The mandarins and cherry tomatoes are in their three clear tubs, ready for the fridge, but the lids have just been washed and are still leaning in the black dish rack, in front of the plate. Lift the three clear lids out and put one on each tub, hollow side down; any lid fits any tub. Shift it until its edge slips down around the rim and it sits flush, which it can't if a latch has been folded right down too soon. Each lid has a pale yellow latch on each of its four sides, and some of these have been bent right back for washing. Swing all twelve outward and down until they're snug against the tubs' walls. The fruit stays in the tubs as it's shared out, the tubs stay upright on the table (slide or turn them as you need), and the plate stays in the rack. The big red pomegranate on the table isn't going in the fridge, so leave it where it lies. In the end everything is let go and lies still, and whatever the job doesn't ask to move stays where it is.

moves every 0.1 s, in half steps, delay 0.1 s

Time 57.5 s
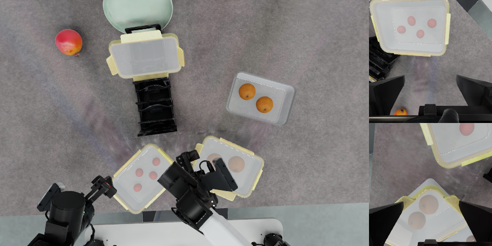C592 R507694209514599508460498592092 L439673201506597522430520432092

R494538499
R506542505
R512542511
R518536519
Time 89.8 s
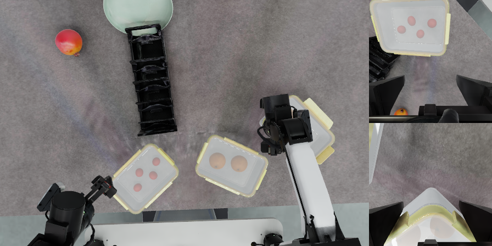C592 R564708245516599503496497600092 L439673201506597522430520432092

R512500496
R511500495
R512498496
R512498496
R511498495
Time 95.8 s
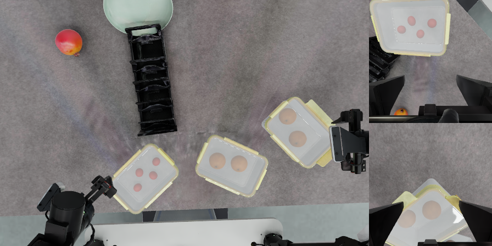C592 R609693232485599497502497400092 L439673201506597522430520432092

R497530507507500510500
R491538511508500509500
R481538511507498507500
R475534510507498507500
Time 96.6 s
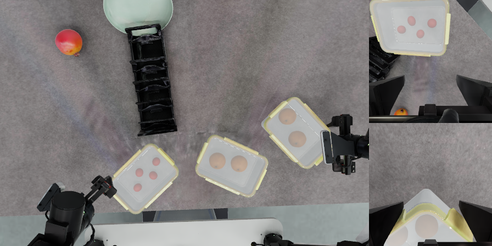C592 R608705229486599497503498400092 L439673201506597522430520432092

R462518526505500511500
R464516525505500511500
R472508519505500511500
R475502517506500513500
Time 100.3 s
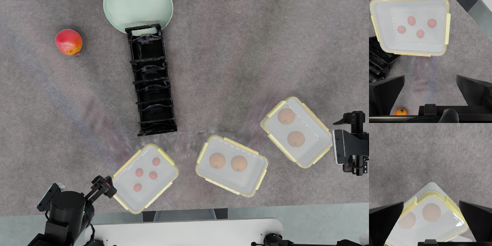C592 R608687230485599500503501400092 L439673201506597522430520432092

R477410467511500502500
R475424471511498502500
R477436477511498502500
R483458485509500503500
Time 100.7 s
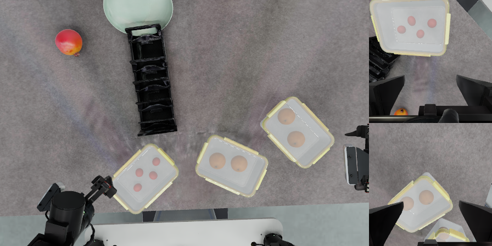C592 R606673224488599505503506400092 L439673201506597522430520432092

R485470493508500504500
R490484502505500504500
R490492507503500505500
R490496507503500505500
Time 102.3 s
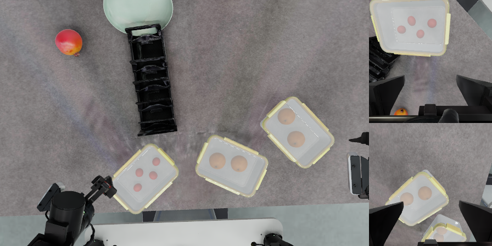C592 R606670222488599507503507400092 L439673201506597522430520432092

R490498507503500505500
R491498508503500505500
R491498508503500505500
R490498507503500505500
R490496507505498504500
R491496508505498504500
R491498508503500505500
R491498508503500505500
R491498508503500505500
R491498508503500505500
R491498508503498505500
R501498502505502504500
R510498493505506504500
R534498479507516503500
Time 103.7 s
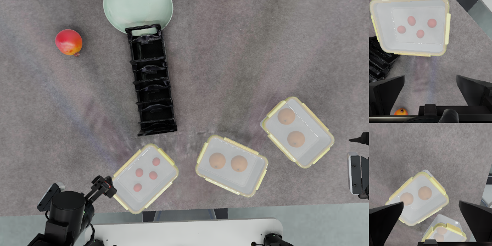C592 R606670222488599507502508400092 L439673201506597522430520432092

R550498468507522503500
R565498457508528502500
R569498455508530502500
R570498454507530500500
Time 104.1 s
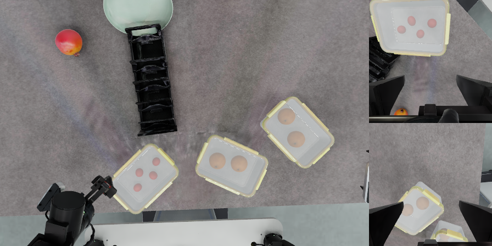C592 R617670214490599511486509401092 L439673201506597522430520432092

R571498455509530499500
R568498458509528499500
R566496459509528499500
R553498468507522500500
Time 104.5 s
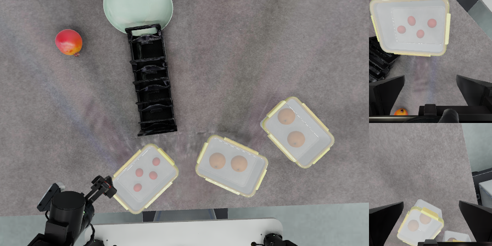C592 R631670204495599515466512407092 L439673201506597522430520432092

R545498476507518500500
R530496491507510500500
R520496498507506500500
R506496505
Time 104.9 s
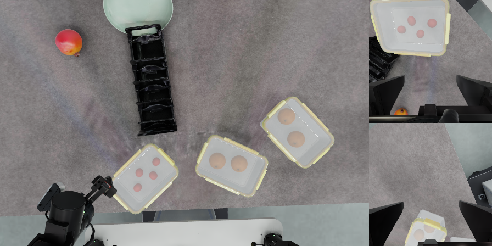C592 R639670198498599516456513411092 L439673201506597522430520432092

R501496509
R500496510
R500496510
R500496510
R500496510
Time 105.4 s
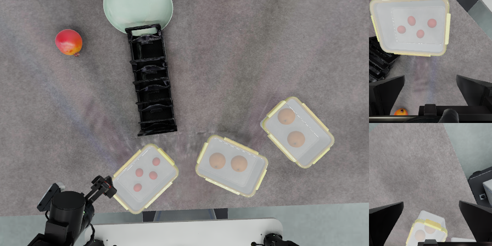C592 R639670198498599517456514411092 L439673201506597522430520432092

R500498507
R501498504
hold
hold
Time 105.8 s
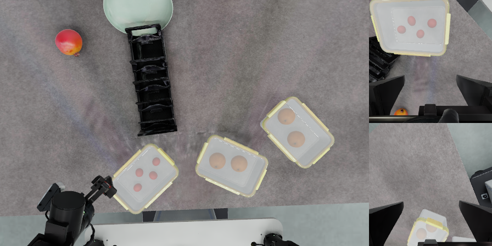C592 R640669199497598519456516412092 L439673201506597522430520432092

hold
hold
hold
hold
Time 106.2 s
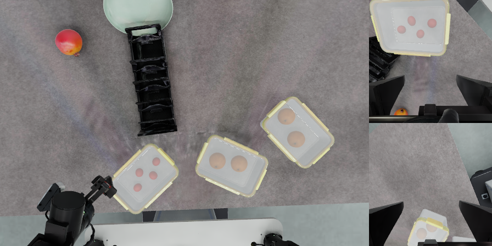C592 R640669199497598519456516412092 L439673201506597522430520432092

hold
hold
hold
hold
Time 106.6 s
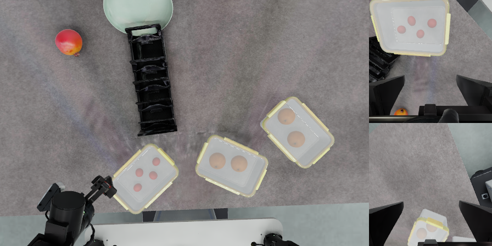C592 R640669199497598519456516412092 L439673201506597522430520432092

hold
hold
hold
hold
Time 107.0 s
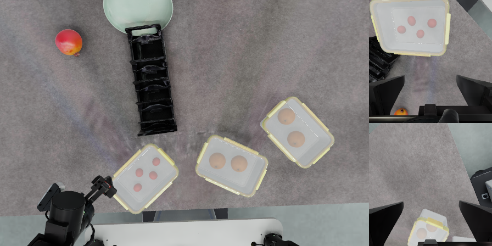C592 R640669199497598519456516412092 L439673201506597522430520432092

done
